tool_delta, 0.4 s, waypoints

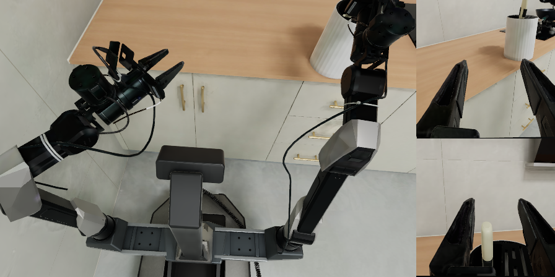R 402 278 615, 23 -41 88, 97 -1 -26, 43. L -77 369 440, 73 -17 66, 67 -1 -74, 52. Camera 797, 1 85 53, 100 -2 0

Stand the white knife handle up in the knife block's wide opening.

R496499501500498500501 L500500500500500500501
